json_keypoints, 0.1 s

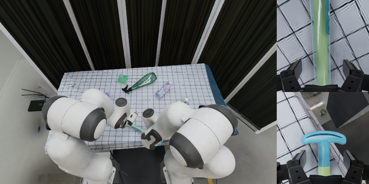R 201 -132 33, -16 -23 -96, -88 47 3, 62. L 321 96 32, 0 0 -100, -87 49 0, 67. Camera -88 -13 1099, 54 1 -84, -1 -100 -2
{"right": {"points": [220.1, -104.6, 148.5, 237.4, -151.0, 31.8, 165.1, -112.5, 34.6]}, "left": {"points": [320.8, 95.7, 151.7, 283.0, 117.0, 31.6, 359.2, 74.3, 31.8]}}

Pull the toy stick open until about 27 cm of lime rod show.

{"right": {"points": [219.1, -107.1, 148.3, 236.1, -153.9, 31.6, 163.9, -115.1, 34.4]}, "left": {"points": [323.2, 97.4, 151.6, 284.7, 118.2, 31.6, 362.0, 76.7, 31.6]}}
